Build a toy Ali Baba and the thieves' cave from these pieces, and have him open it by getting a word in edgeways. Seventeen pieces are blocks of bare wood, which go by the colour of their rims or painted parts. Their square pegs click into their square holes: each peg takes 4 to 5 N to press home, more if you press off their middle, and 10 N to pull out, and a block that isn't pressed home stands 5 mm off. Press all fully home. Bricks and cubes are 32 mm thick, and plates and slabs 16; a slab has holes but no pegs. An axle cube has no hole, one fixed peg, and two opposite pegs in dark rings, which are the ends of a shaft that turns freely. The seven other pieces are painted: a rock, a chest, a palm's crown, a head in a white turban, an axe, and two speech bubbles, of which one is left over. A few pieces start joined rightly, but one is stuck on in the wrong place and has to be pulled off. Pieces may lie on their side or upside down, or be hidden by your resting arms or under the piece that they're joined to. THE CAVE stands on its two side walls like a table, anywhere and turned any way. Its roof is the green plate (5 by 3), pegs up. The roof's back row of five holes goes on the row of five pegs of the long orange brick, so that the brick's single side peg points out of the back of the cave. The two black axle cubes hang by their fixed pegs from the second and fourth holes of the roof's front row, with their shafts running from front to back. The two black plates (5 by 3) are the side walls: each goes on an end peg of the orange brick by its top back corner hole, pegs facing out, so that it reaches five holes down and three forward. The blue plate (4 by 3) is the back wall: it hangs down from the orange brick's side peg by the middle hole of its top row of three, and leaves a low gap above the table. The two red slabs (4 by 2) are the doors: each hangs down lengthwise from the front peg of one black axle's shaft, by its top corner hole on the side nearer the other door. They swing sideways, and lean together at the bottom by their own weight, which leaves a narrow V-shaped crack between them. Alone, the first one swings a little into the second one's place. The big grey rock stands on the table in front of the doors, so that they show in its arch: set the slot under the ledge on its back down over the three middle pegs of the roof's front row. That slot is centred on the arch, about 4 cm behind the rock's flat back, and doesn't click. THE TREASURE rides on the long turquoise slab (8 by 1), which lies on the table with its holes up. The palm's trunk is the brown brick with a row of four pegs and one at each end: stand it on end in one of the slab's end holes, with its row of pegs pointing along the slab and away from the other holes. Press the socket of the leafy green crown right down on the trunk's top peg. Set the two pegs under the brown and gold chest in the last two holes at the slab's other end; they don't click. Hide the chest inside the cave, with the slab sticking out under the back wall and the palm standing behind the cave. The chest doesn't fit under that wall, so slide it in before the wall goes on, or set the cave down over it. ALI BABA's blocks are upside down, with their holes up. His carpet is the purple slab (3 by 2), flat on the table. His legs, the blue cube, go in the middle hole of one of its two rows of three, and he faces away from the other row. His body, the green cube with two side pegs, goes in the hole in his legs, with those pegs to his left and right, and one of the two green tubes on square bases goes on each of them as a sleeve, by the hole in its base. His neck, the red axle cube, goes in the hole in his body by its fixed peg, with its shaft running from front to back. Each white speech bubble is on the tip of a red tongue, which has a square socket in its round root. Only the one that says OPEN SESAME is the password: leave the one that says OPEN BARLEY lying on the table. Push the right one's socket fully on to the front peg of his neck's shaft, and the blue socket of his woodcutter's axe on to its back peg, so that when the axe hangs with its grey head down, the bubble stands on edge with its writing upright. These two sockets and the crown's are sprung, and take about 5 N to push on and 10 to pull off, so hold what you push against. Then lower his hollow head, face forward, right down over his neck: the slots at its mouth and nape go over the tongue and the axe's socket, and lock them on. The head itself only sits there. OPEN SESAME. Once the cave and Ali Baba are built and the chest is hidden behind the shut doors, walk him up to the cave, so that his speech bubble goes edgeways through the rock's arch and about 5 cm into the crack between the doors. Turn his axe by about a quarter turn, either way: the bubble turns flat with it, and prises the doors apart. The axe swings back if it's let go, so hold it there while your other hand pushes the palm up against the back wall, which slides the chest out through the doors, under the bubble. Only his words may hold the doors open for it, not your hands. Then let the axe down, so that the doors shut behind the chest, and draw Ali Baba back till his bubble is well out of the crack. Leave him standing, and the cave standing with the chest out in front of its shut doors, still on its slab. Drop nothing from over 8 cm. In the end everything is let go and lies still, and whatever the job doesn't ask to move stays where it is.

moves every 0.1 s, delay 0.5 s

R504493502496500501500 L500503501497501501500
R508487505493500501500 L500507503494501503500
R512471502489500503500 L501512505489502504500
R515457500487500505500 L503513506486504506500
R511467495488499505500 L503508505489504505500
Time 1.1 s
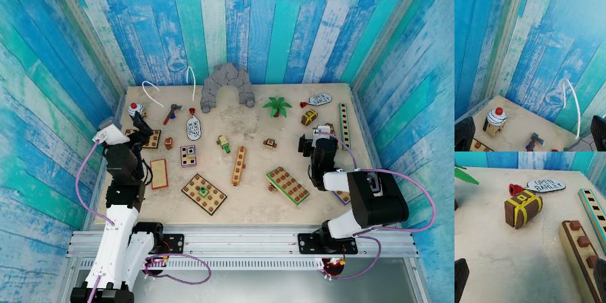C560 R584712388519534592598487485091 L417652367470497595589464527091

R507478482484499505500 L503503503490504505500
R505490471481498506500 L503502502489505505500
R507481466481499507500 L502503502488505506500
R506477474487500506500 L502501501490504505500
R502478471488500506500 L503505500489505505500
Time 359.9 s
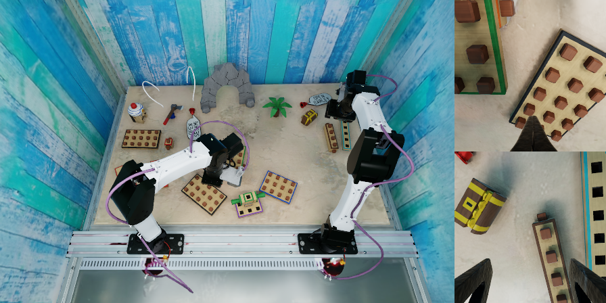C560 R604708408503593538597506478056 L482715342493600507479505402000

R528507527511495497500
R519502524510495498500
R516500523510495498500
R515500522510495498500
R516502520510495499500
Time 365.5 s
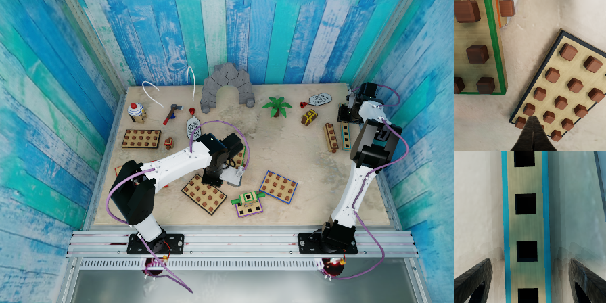C560 R628733425508589545599499484056 L482715342493600507479505402000

R502499512505498500500
R502499512505498500500
R502499511505498500500
R501499510505498500500
R501499510505498500500
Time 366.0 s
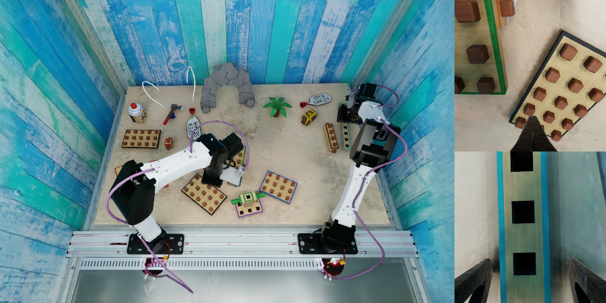C560 R629735426508589546599499484056 L482715342493600507479505402000

R501499510505498500500
R501499510505498500500
R501499510505498500500
R501499508504499500500
R500500506503499500500
R500500503
hold
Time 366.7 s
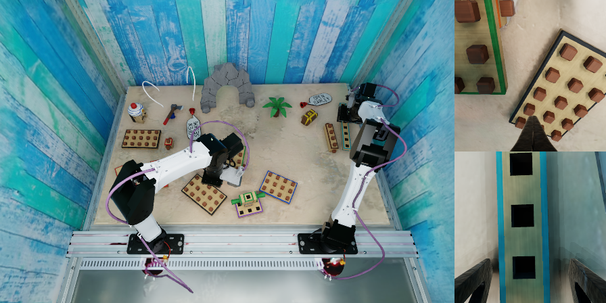C560 R629734427508588547599499484056 L482715342493600507479505402000

hold
hold
hold
hold
R499502499
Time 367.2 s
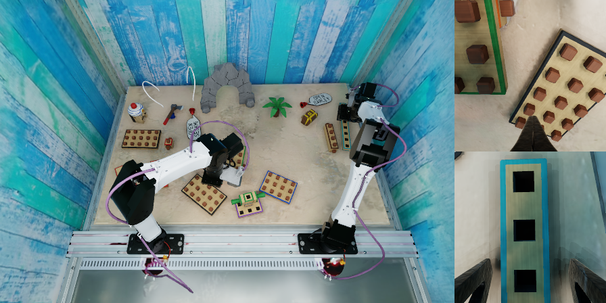C560 R629734429508586550599499484056 L482715342493600507479505402000

R499502499
R499502499
R500502498
R500503498
R500502498
R499503498
R499502498
R499503498
R500503498
R500503498
R499503498
R499503498
R499503498
R500503498
R500503498
R500503498
R499503498
R499503498
R499503498
R500503498
R500503498
R499502498
R499503498
R499503498
R500503498
R500503498
R500503498
R499503498
R499503498
R499503498
R499502498
R500502498
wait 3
R499501499499500500460
R499501499499500500460
R500501499499500500464
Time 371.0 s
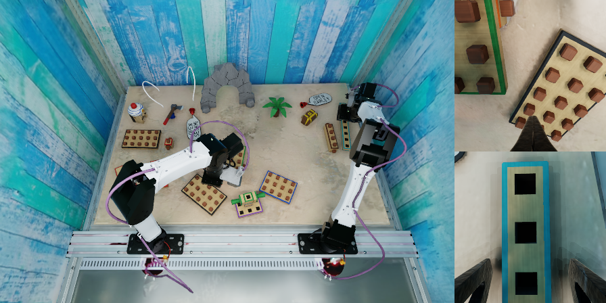C560 R629734429508586550599500485056 L482715342493600507479505402000

R501501499499500500470
R501501499499500500470
R500501499499500500470
hold
hold
hold
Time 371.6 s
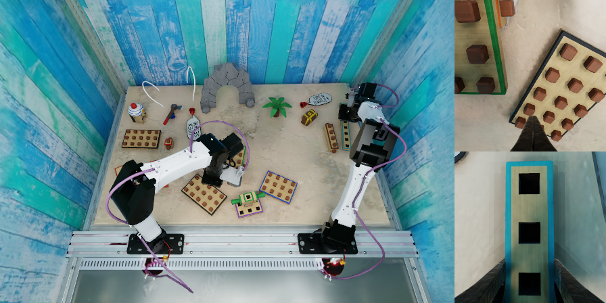C560 R629734429508586551599500485031 L482715342493600507479505402000

hold
R500490499
R500480499
R500467499
R500456500
R493446499502497499490
R487439496502495499490
R475428490503490498490
R477430494505491498490
R468417494507488497490
R475433498507491498490
